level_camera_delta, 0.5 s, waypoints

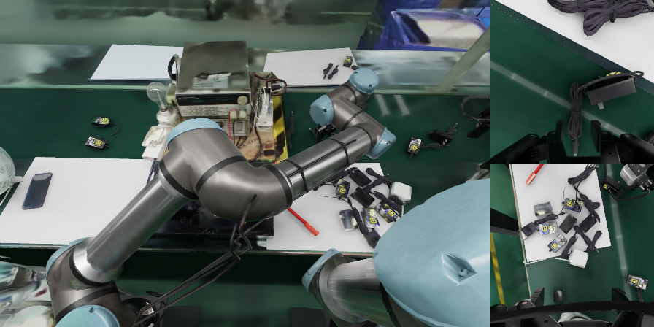R 561 446 307, 0 100 0, 19 0 98, 88. L 316 705 568, -4 98 17, -89 5 -46, 41. Camera 755, 0 85 53, 100 0 0

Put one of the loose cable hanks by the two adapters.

R500500500500500500500 L499541507500498500499
